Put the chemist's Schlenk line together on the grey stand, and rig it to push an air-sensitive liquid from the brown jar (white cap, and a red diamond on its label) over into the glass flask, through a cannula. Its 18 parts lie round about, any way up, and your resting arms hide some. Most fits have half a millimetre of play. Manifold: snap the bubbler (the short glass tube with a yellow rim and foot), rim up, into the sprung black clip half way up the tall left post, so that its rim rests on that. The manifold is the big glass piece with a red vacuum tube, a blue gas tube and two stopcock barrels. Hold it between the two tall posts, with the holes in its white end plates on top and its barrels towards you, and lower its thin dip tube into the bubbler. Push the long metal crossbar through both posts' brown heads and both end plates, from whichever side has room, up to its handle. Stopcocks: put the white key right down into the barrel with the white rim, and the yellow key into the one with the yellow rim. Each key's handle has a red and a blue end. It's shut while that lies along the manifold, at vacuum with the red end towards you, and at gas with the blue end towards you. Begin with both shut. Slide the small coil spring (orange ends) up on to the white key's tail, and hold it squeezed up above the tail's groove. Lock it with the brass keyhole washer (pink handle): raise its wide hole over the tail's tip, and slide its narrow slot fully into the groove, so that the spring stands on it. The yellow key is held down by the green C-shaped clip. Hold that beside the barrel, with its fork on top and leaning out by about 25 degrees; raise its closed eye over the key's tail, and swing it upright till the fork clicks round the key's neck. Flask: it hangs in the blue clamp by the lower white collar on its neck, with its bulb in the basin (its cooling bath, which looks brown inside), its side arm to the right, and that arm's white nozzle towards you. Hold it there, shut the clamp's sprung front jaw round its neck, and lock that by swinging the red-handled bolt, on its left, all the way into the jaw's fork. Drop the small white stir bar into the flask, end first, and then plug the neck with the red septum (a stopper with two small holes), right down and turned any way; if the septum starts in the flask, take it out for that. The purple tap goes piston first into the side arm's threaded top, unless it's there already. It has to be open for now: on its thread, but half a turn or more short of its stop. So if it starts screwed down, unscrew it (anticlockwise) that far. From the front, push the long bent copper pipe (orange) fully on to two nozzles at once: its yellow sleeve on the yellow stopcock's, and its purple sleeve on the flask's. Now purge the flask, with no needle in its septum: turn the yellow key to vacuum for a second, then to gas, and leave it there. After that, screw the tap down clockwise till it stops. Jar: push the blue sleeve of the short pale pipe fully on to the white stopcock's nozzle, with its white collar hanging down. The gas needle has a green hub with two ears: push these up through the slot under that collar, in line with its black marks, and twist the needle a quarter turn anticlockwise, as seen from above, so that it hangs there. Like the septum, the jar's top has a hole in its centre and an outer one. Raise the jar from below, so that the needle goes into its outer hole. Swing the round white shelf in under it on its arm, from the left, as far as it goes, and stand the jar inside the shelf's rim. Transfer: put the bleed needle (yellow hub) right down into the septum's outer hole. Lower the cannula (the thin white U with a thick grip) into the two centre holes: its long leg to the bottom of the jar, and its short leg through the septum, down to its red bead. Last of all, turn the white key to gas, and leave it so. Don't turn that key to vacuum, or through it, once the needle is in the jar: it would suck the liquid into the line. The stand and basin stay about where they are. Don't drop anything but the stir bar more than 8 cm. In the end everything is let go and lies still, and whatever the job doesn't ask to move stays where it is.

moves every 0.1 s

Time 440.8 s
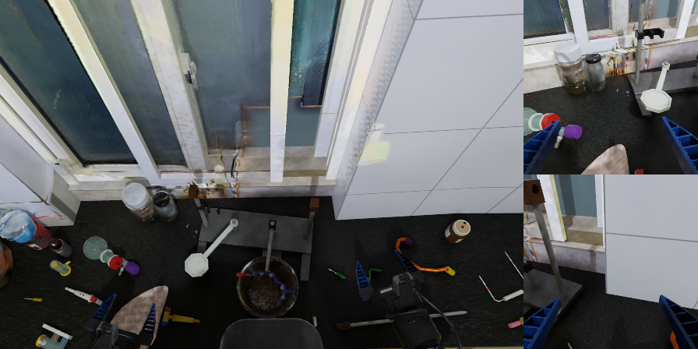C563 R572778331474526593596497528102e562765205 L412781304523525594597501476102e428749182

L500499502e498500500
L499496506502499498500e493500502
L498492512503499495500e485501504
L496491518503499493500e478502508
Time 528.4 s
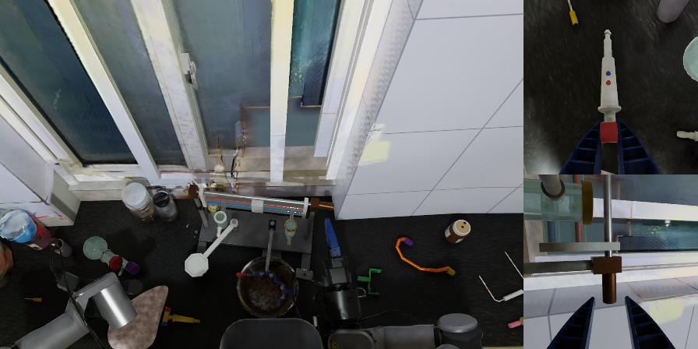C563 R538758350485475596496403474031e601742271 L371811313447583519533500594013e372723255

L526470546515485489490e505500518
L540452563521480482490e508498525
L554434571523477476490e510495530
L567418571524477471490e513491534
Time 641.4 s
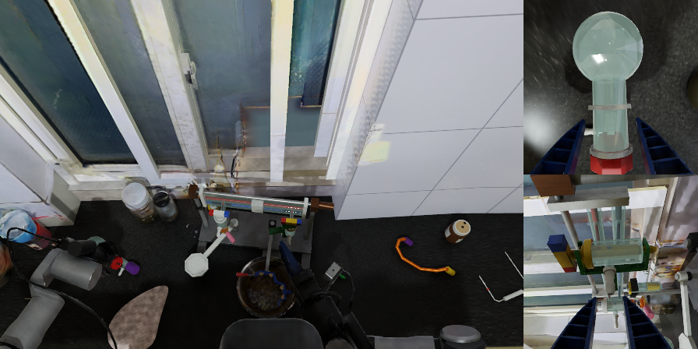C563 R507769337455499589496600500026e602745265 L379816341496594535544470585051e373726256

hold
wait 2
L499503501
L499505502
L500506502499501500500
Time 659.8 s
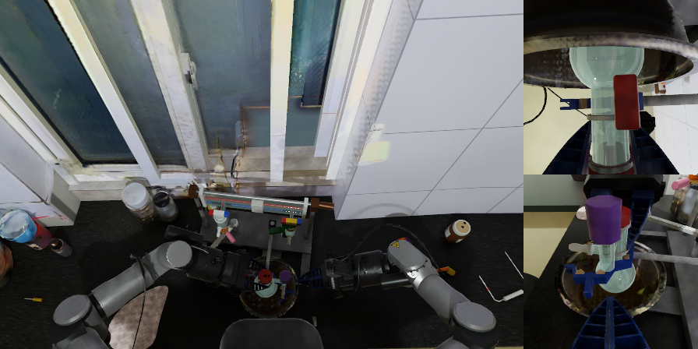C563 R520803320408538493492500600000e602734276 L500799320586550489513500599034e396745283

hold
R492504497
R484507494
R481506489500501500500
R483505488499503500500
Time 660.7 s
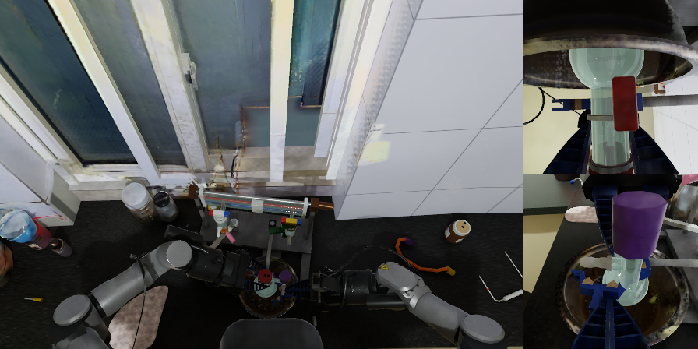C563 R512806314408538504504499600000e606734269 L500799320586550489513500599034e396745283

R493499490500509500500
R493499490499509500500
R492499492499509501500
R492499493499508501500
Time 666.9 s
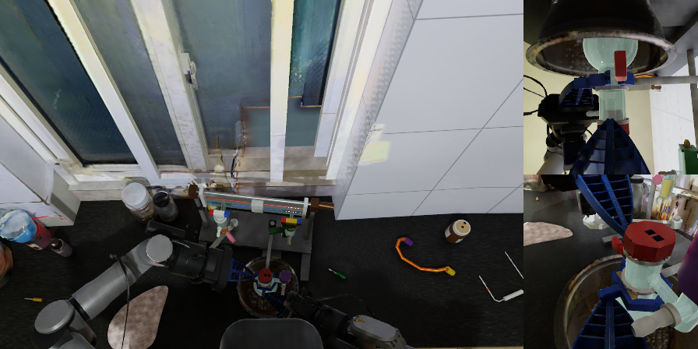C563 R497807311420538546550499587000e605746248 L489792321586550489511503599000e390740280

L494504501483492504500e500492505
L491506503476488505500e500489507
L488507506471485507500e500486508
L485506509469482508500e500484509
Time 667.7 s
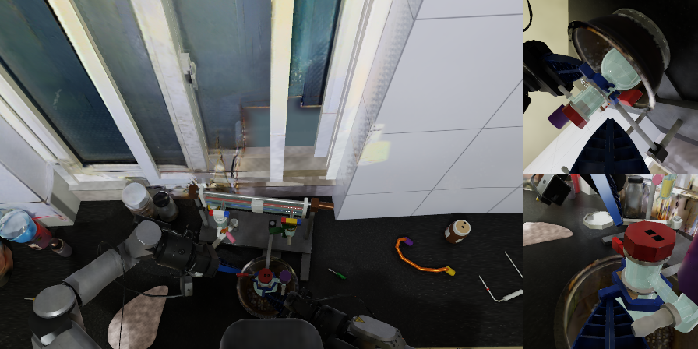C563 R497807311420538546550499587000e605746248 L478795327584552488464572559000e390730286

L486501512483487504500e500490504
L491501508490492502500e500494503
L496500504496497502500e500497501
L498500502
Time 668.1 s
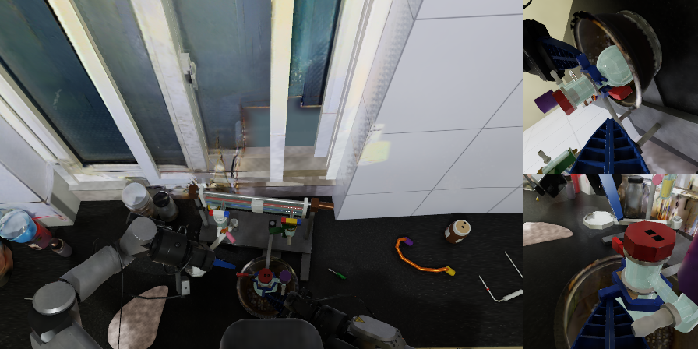C563 R497807311420538546550499587000e605746248 L475796330584553489457578546000e390728286

L499499501
hold
hold
L500501502497498501500e501500501
L499506502490494503500e504500504
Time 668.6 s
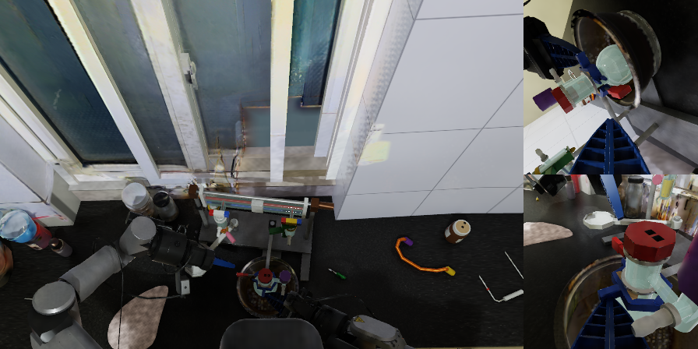C563 R497807311420538546550499587000e605746248 L475796330584554489456578544000e390728286

L498510502483491505500e508498508
L497513502480490507500e511498511
L497512503482491507500e511498510
L499507502488494505500e508498507
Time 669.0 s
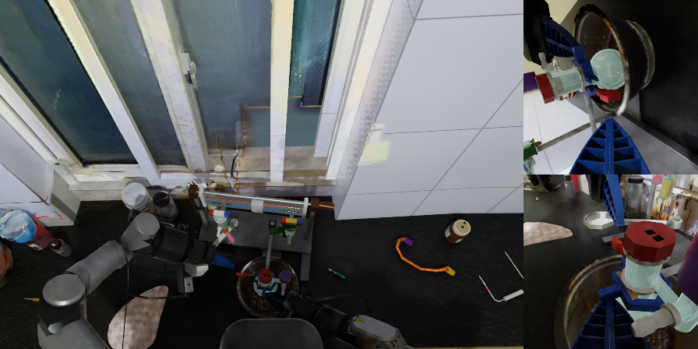C563 R497807311420538546550499587000e605746248 L474800331581557486444582513000e393727290

L500503501496498502500e504499503
hold
hold
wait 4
L504504497
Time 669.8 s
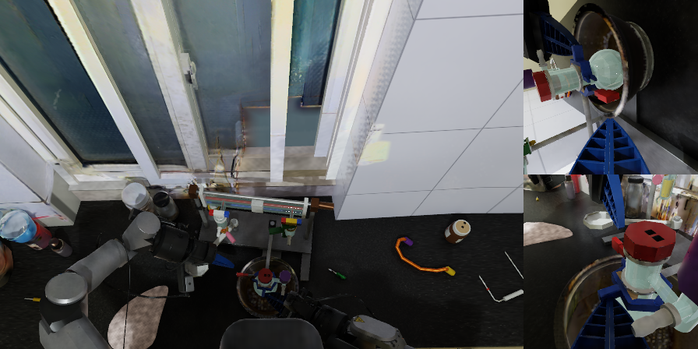C563 R497807311420538546550499587000e605746248 L474801332581557485444582511000e394727291

L508507495
L509508493
L509508492
L509508491
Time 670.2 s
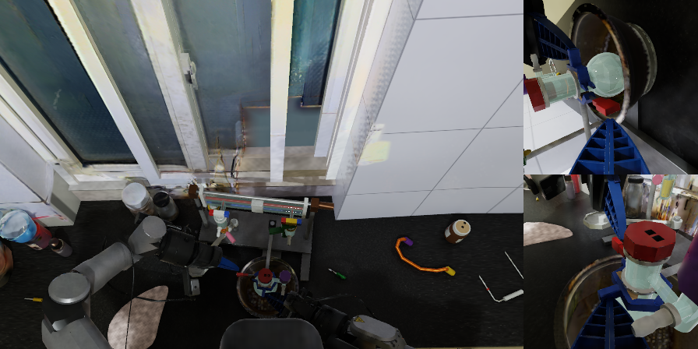C563 R497807311420538546550499587000e605746248 L477804330581557486444582511000e395728291

L508507491
L504504489
L500502487
L497502487
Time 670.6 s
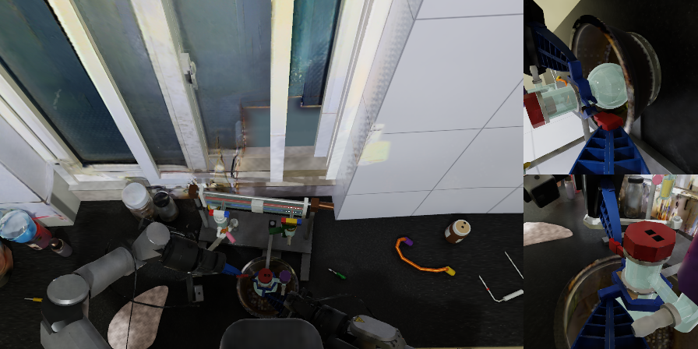C563 R497807311420538546550499587000e605746248 L480805326581557486444582511000e394728290

L497502488
L499501489
L501501490
L502501490
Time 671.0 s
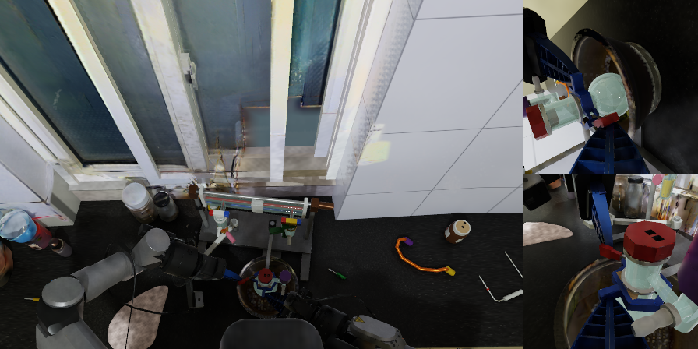C563 R497807311420538546550499587000e605746248 L480805322581557486444582511000e392728288

L502500491
L501500492
L500501493
L500501494
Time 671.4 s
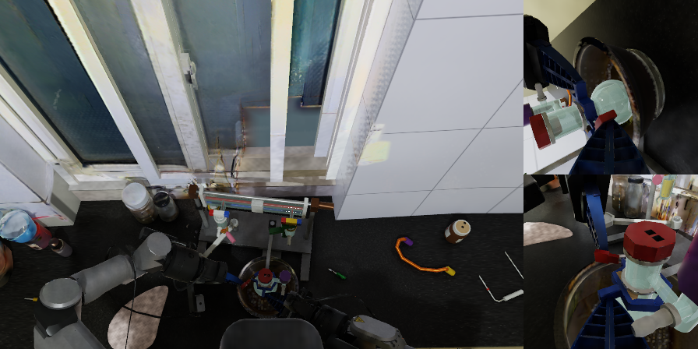C563 R497807311420538546550499587000e605746248 L481805320581557486444582511000e391727288

L501501494
L502501495
L502501495
L502500496
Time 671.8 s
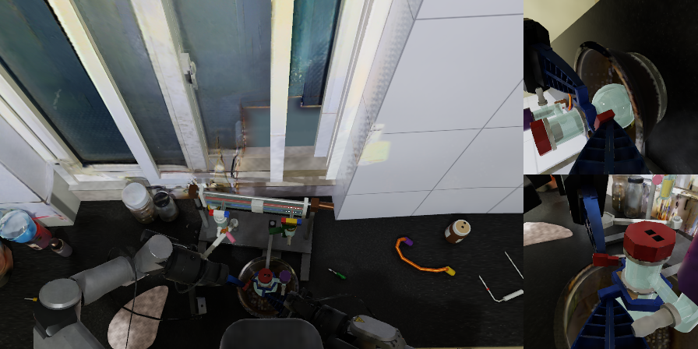C563 R497807311420538546550499587000e605746248 L482805318581557486444582511000e391727287

L502500496
L502500496
L502500496
L502500496
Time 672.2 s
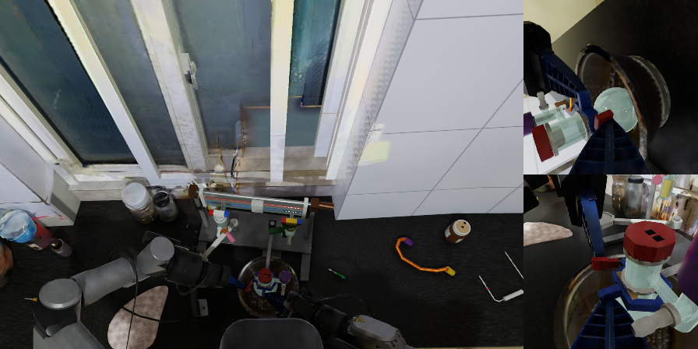C563 R497807311420538546550499587000e605746248 L483806317581557485444582511000e390727287

L502500497
L502500497
L502500496
L501500496
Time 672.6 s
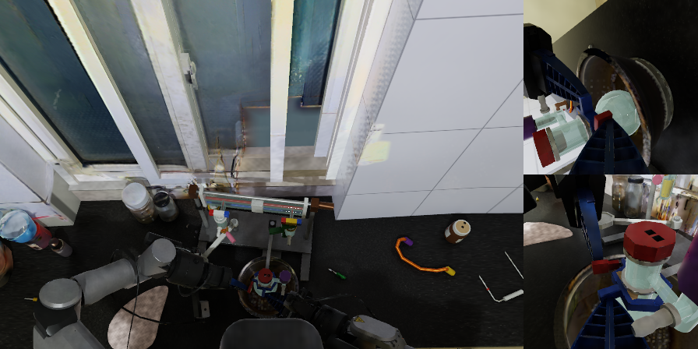C563 R497807311420538546550499587000e605746248 L484806316581557486444582511000e390727287

L500500498
hold
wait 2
L501500499
L502500499
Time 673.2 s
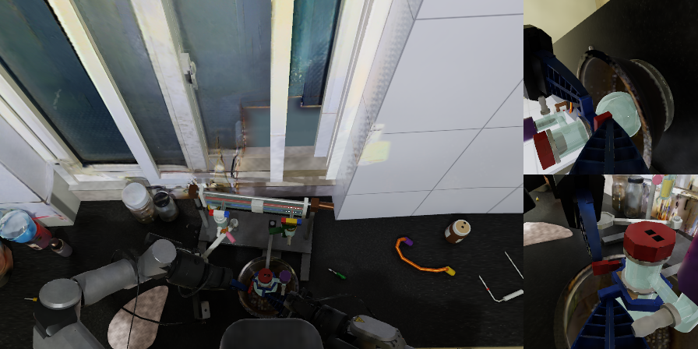C563 R497807311420538546550499587000e605746248 L485806315581557485444582511000e390727287

L503500498
L504500498
L504500498
L505499498
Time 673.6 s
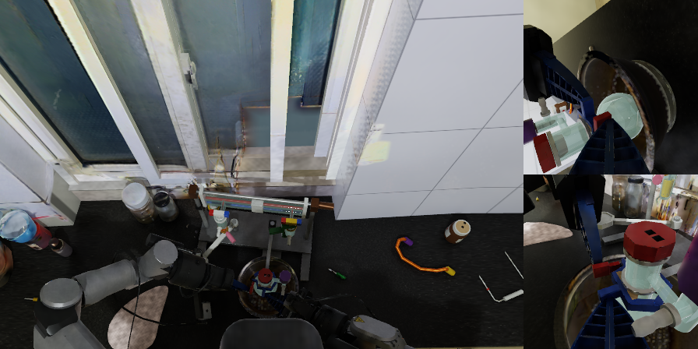C563 R497807311420538546550499587000e605746248 L486806315581558486443582511000e391727288

L505499498
L504499498
L504500498
L505500498
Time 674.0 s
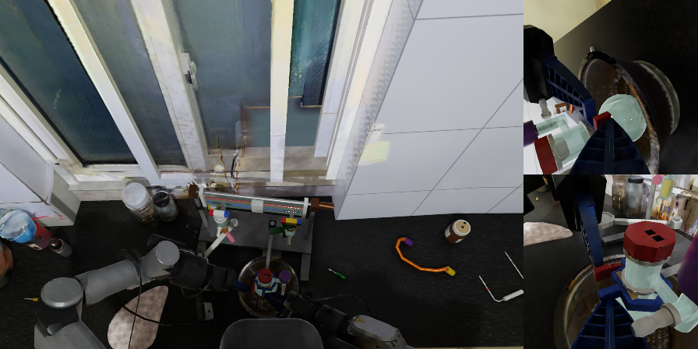C563 R497807311420538546550499587000e605746248 L487806315580558486443582511000e391727288

L505500498
L506499497
L500500500
L500500500500500500500
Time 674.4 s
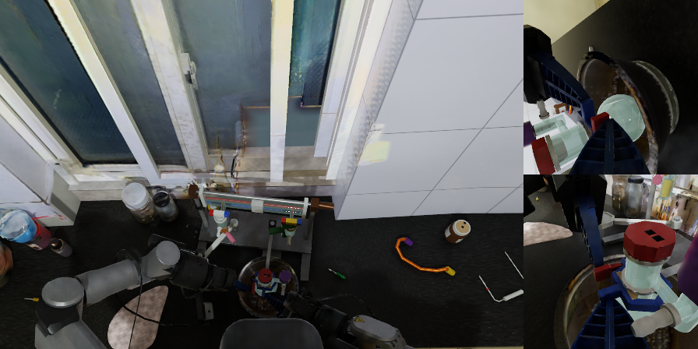C563 R497807311420538546550499587000e605746248 L487806315580558486443582511000e391727288

hold
hold
L495497501
L490495502
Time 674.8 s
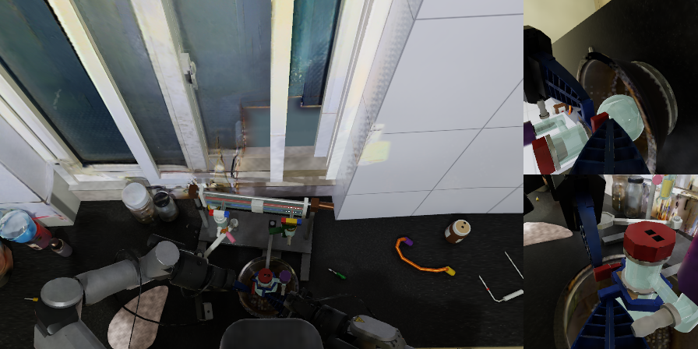C563 R497807311420538546550499587000e605746248 L486806315580558486443581510000e391727288

L488494504
R504499499 L488493503
R508498497 L488491503
R510499496 L490490503
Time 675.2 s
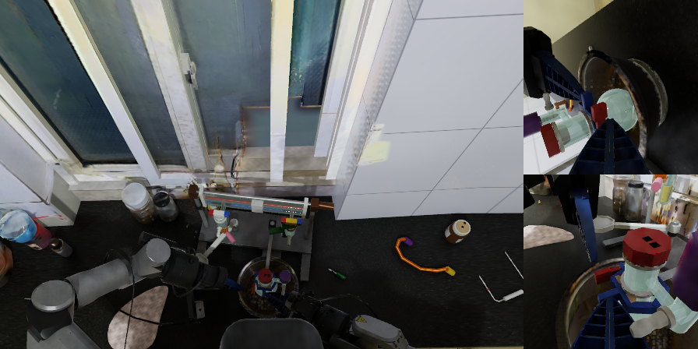C563 R498805311419537546549499587000e606746248 L481803315580558486443581510000e388724286

R512502496 L491491504
R510503497 L494493503
R515498493 L491491504
R522493489 L486487504
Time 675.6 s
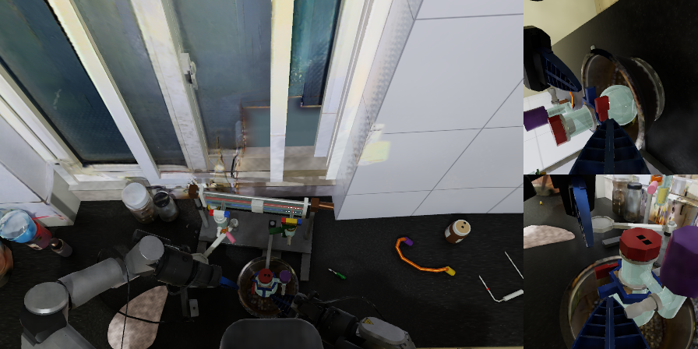C563 R502802309419536546549499587000e608742244 L477800316580558485443581510000e386722285

R518497491 L490491504
R511502495 L498496502
R507502497 L501498500
R507502497
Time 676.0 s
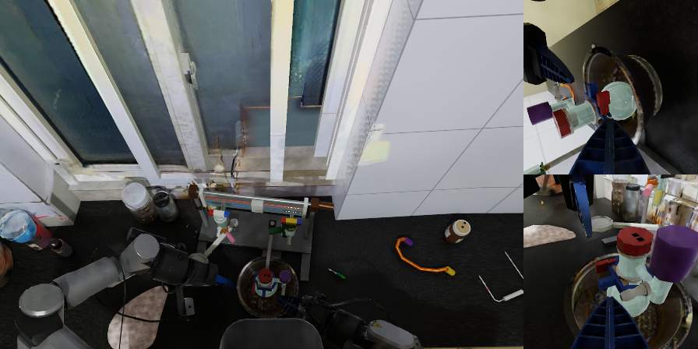C563 R506801308419537546549499587000e610739241 L475798316580558486443581510000e385720284

R506503497
R506503497
R507503497
R507502497
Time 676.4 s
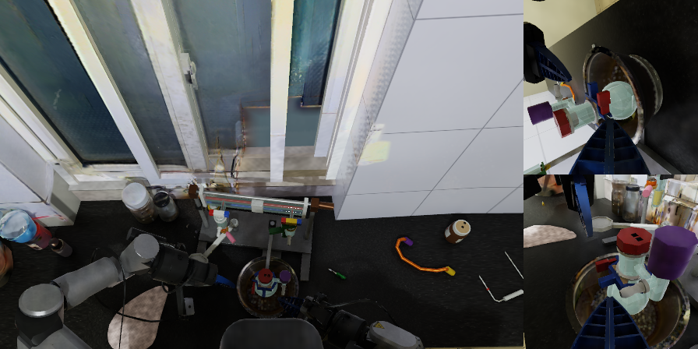C563 R507800307419537546549499587000e611738240 L475798317580558486443581510000e385720284

R507503497
R506503497
R507503498
R506503498
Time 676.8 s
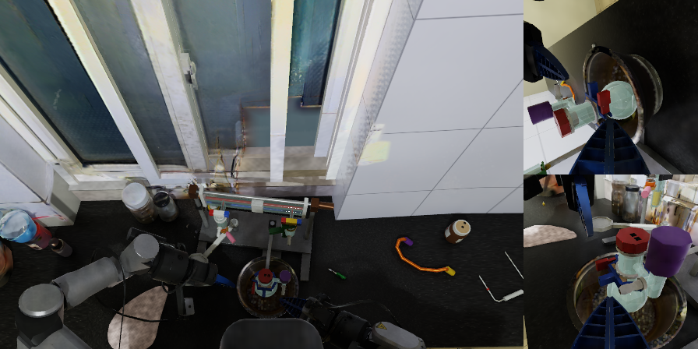C563 R508799307419537546549499587000e611737239 L475798317580558486443581511000e385720284

R504504498
R503504498
R504504499
R504505499
R504505499
R503504499
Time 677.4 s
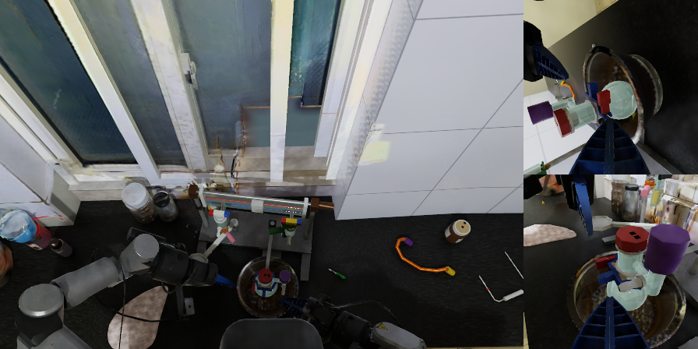C563 R509799306420537546550499587000e611736239 L475798317580558486443581510000e385720284

R502503499
R501502500
hold
hold
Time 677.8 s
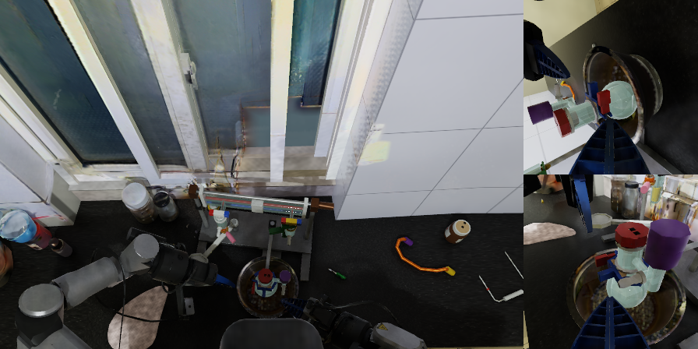C563 R509800306420538546550499587000e612735240 L475798317580558486443581510000e385720284

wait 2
R508500507499503498500e502495502
R530501525498507493500e508482510
R554496545499511487500e513466520
R572489559500515482500e514453524
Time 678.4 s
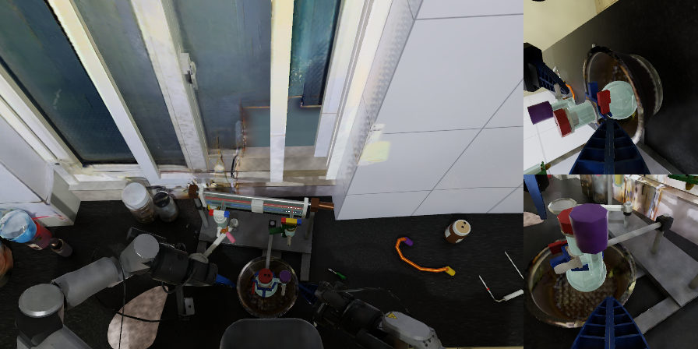C563 R525801320433550555561495579000e615727244 L475798317580558486443581510000e385720284

R574479559500516482500e510449523
R563474549501513485500e506455517
R539478531502508490500e502470509
R514488513502503496500e500488503
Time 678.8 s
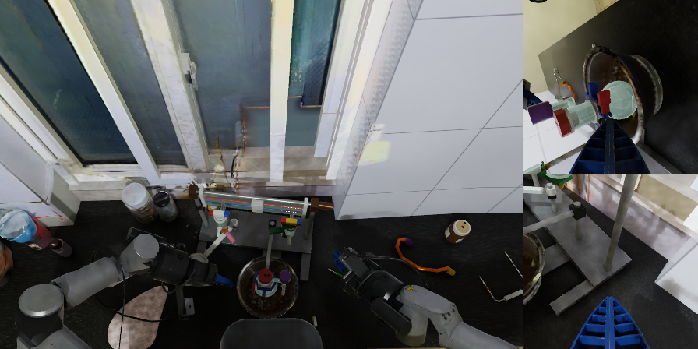C563 R547794337453560565572483567000e617711251 L475798317580558486443581510000e385720284

R500496502
R498499499
hold
R498499499
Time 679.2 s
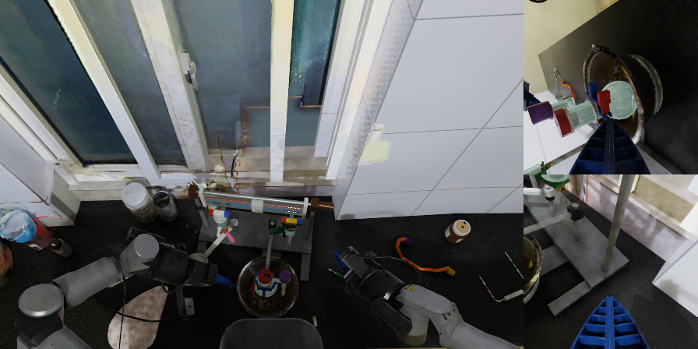C563 R547793337454559566572482567000e617711251 L475798317580558486443581510000e385720284

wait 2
R501501502500501501500e500502500
R505503506498505501500e500505502
R511508512496510502500e499510505
R513511517495514503500e498515508
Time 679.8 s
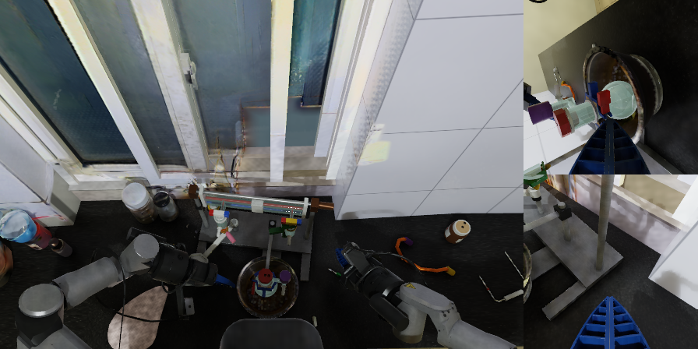C563 R550795341459561568579486560000e616714252 L475798317580558486443581510000e385720284

R515517518492518504500e497519511
R513522515489520505500e495522514
R510528510486520505500e493523518
R503532504483520505500e490524522
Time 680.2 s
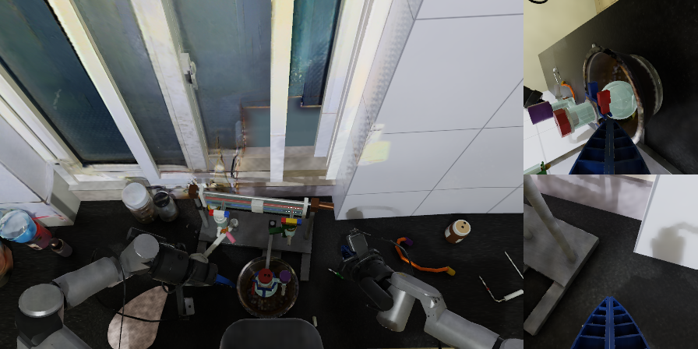C563 R555806345475572564594501535000e614722258 L475798317580558486443581510000e385720284

R495534496480519505500e487524526
R485534487478516504500e485523529
R477531478475512503500e482520532
R470526470474509501500e479517534
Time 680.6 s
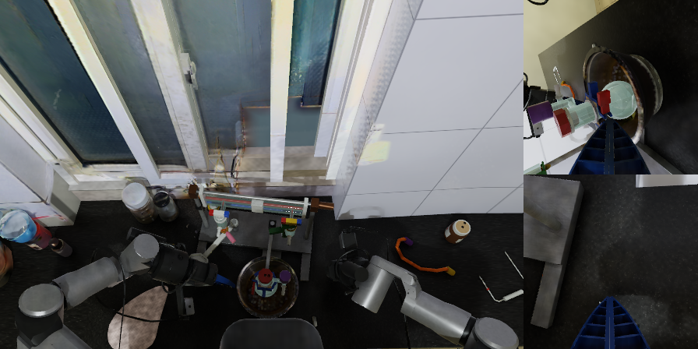C563 R551819337484589543599512511000e608731268 L475798317580558486443581510000e385720284

R469518465474505499500e477514535
R467511459474502498500e475510534
R471502458475499496500e475507533
R474495458477497495500e475504531
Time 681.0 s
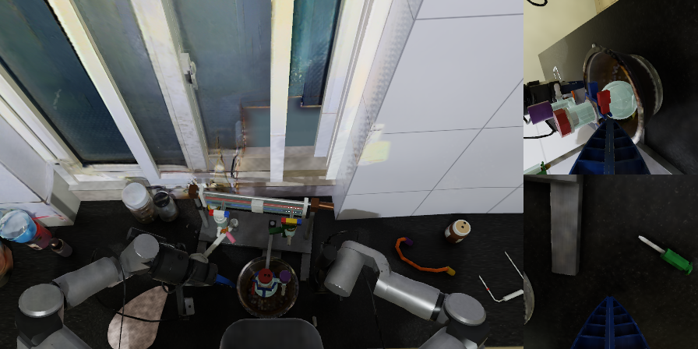C563 R539825318491599505600509502000e598735281 L475798317580558486443581510000e385720284

R480490463480496495500e476501527
R485487467483495495500e478499523
R490487475486495494500e481498519
R494489482490495495500e485498515
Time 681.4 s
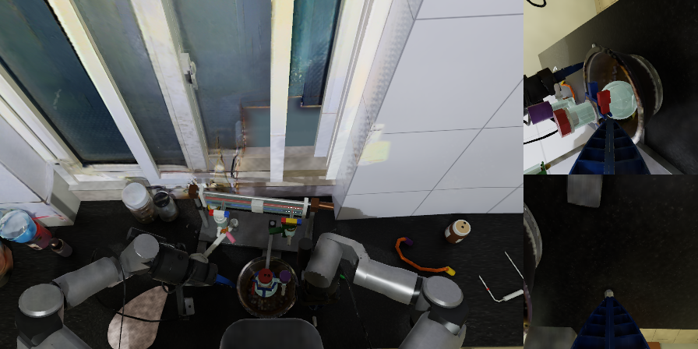C563 R533820302501597477600501508000e588736290 L475798317580558486443581510000e385720284

R497493491495497498500e492498508
R500497497e498499502
hold
hold
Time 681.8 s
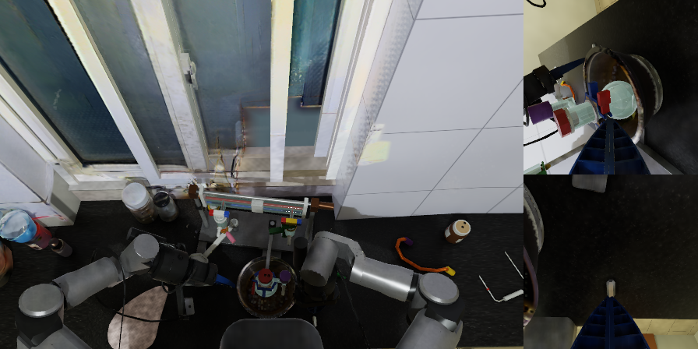C563 R533818301502597474600500509000e587735292 L475798317580558486443581510000e385720284

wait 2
R500500500500500500529
R500500500500500500529
R500500500500500500519
hold
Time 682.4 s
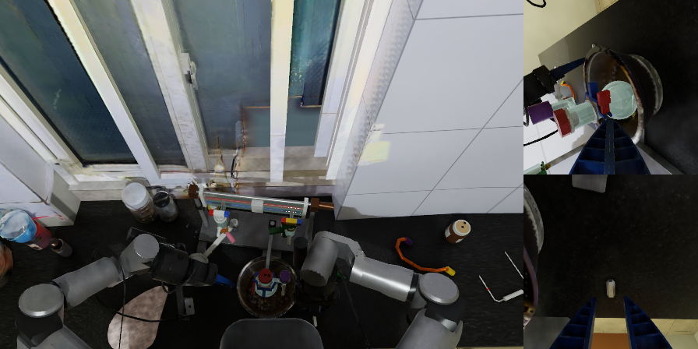C563 R533818301502597474600500509028e587735292 L475798317580558486443581510000e385720284

hold
hold
R500508498e498505499
R500524493e498513495
R500529489e497515493
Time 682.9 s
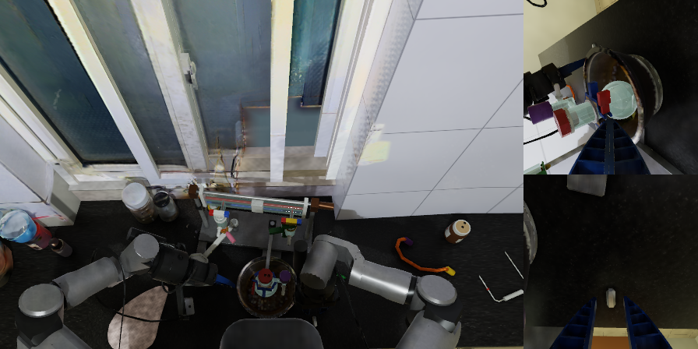C563 R533824300502597475600500509028e586737291 L475798317580558486443581510000e385720284

R500516491e498509496
R500504497
hold
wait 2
R500504499
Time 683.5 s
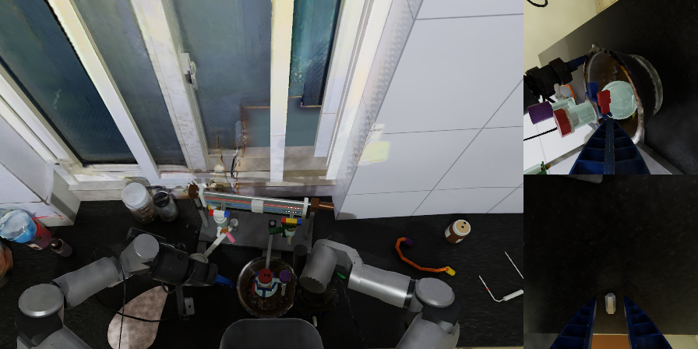C563 R533826298502597475600500509028e586739290 L475798317580558486443581510000e385720284

R500506498502499500500
R500507496
R499507495502500500500
R500504498
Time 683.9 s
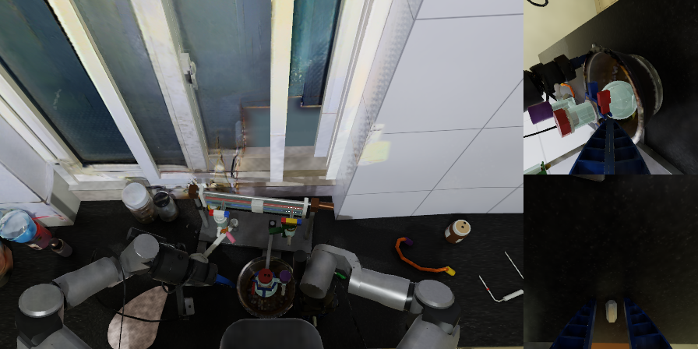C563 R533829298502597478600500510028e587740289 L475798317580558486443581510000e385720284

R500501497
R501501498499500500472
R501501499499500500472
R501501499500500500486
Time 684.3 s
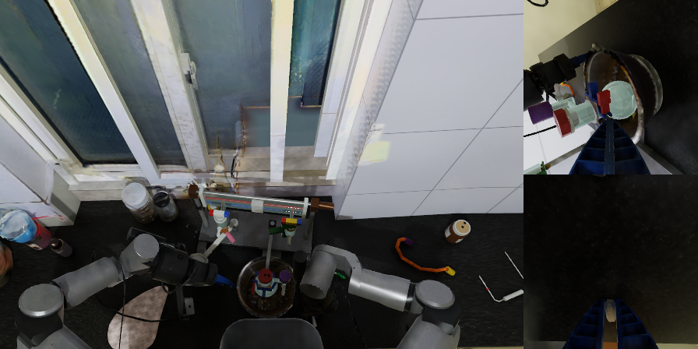C563 R533829297502597477599500510011e587740289 L475798317580558486443581510000e385720284

R501501499500500500490
R501501499500500500490
R501501499500501500491
R501486499
R501472499
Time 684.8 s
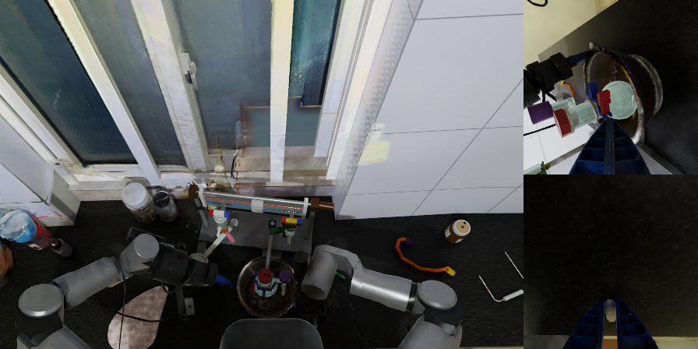C563 R533827296502597477600500509011e588740288 L475798317580558486443581510000e385720284

R500468503
R499472504
R499484502
R499494502
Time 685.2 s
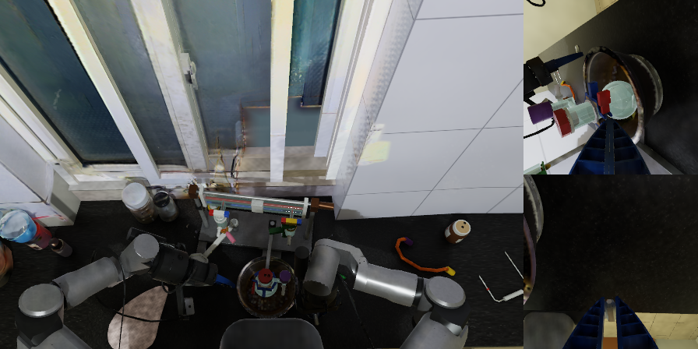C563 R533817297502597477600500509011e589735290 L475798317580558486443581510000e385720284

hold
hold
R497498498498503501491e500501499
R489495489493514503491e502506494
R479490480485527506491e504513487
